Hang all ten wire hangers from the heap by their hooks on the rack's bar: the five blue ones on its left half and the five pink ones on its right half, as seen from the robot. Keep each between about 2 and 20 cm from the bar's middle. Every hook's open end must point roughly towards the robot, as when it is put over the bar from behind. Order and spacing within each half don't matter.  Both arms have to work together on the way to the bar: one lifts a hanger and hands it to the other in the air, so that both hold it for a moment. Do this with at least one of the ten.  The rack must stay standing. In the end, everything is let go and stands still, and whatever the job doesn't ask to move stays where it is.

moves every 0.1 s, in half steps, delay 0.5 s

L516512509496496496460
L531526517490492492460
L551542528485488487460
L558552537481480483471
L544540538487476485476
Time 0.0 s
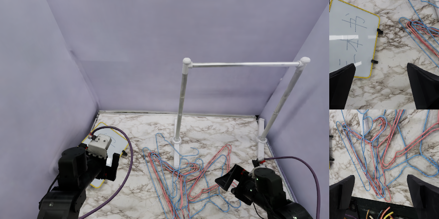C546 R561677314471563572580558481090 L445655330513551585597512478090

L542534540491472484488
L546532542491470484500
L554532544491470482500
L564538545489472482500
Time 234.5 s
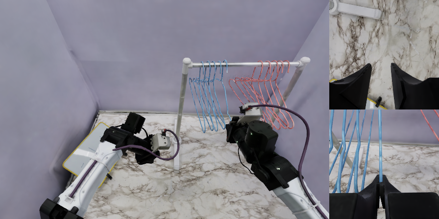C546 R562633356494520598600500506004 L490670338561577518516510402036

R506498504
R506498504
R506498504
R506498504
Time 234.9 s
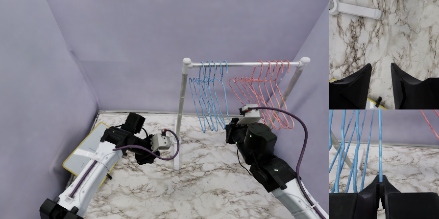C546 R562634357494518598600500506004 L490670338561577518516510402036

R506498502
R506498502
R506498502
R504498502
R504498502
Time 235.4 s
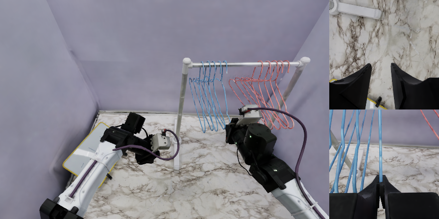C546 R562634357494518598600499507004 L490670338561577518516510402036

hold
hold
hold
hold
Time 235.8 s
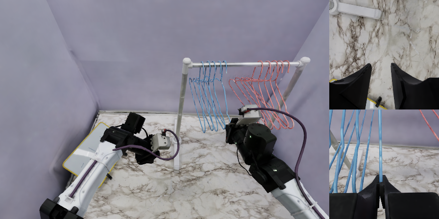C546 R563634357494518598600499506004 L490670338561577518516510402036

hold
R500500500500500500515
R500500500500500500515
R500500500500500500513
hold
R500504498
R500504498
R500504498
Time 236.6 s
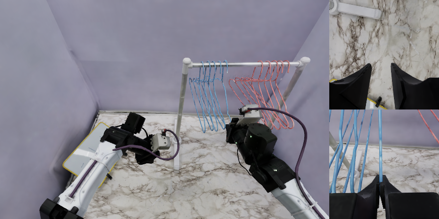C546 R563634357494517598600499506017 L490670338561577518516510402036

R501506474
R502508450
R502510424
R500510412
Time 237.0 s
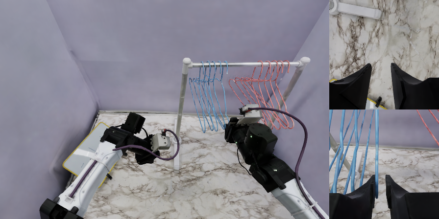C546 R563634357495516599600499506018 L490670338561577518516510402036

R497514436
R497524446492500498500
R496534456488502497500
R492540454486500497500
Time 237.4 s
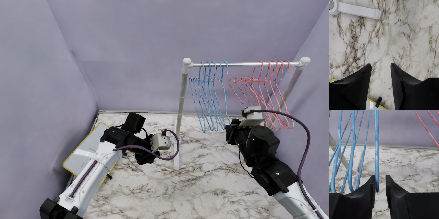C546 R564633352495515599600499505018 L490670338561577518516510402036

R492532460488500497500
R498526466492502498540
R499526474492502498540
R495530476490500496534
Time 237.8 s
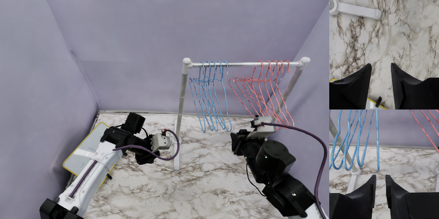C546 R565631342495512599600499505018 L490670338561577518516510402036

R495526478490500496507
R493526480490500496500
R493526480490500496500
R493526480492500498500
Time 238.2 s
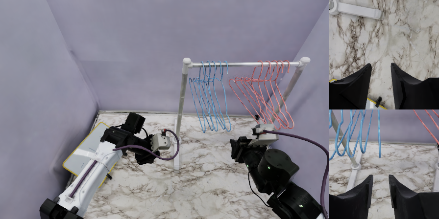C546 R565632336495513599600499505056 L490670338561577518516510402036

R495526486492500498500
R496526490492500496500
R494524496492500496500
R492524498492498496500
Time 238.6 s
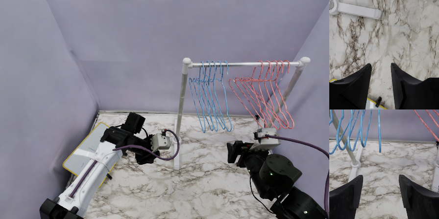C546 R565632333495513599600499505063 L490670338561577518516510402036

R490524500490498496500
R490524500490498496500
R490522500492498498500
R492516502494498498500
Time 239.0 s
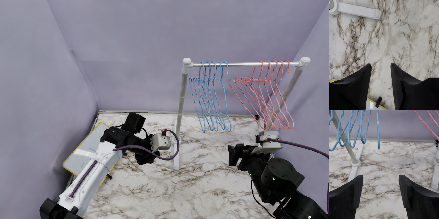C546 R565632331496513599600499504063 L490670338561577518516510402036

R496508502
R498504502
hold
hold
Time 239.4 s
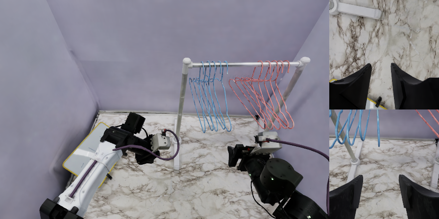C546 R565634331496516599600498505063 L490670338561577518516510402036

hold
hold
hold
hold
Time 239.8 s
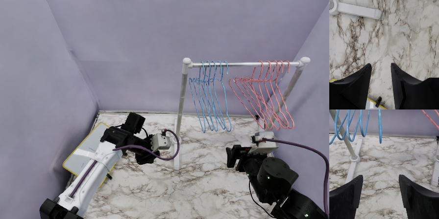C546 R564635331496518598600498505063 L490670338561577518516510402036

hold
hold
hold
hold
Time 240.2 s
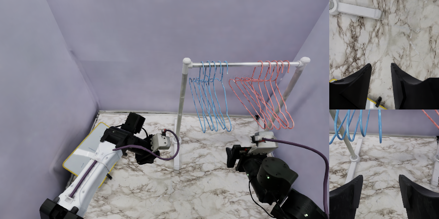C546 R564635331496518598600498505063 L490670338561577518516510402036

hold
hold
hold
hold
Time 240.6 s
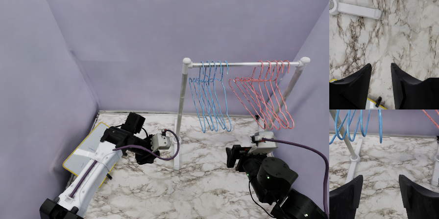C546 R564635331495518598600498505063 L490670338561577518516510402036

done
